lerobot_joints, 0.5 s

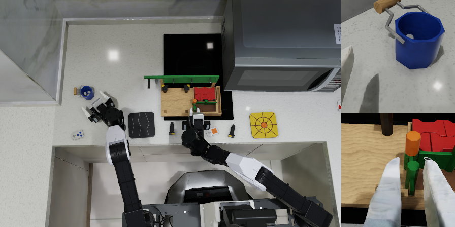R joints 57 157 -108 -20 -55 25, 443 107 70, 96 -2 -26, -2 -100 -1, 22. L joints 13 151 -58 -77 28 -9, 507 541 49, 74 65 -18, 66 -75 0, 94. Camera 59 219 1336, 28 -1 -96, -3 -100 0
{"right_j1.pos": 56.9, "right_j2.pos": 157.1, "right_j3.pos": -108.0, "right_j4.pos": -20.2, "right_j5.pos": -54.7, "right_j6.pos": 24.7, "right_grip.pos": 22, "left_j1.pos": 12.5, "left_j2.pos": 151.1, "left_j3.pos": -58.3, "left_j4.pos": -76.9, "left_j5.pos": 27.6, "left_j6.pos": -8.8, "left_grip.pos": 93}

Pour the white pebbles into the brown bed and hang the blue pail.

{"right_j1.pos": 56.9, "right_j2.pos": 157.1, "right_j3.pos": -108.0, "right_j4.pos": -20.2, "right_j5.pos": -54.7, "right_j6.pos": 24.7, "right_grip.pos": 22, "left_j1.pos": 9.6, "left_j2.pos": 154.6, "left_j3.pos": -66.5, "left_j4.pos": -71.6, "left_j5.pos": 35.4, "left_j6.pos": -10.6, "left_grip.pos": 94}
